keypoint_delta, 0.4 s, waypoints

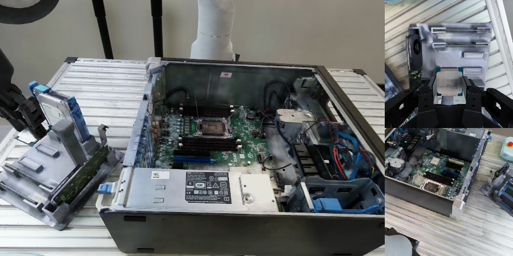R -285 307 302, 6 99 9, -92 2 40, 39. Camera 459, 4 70 71, 100 -5 0

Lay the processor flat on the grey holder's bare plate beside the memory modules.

R499565498487500506505498497
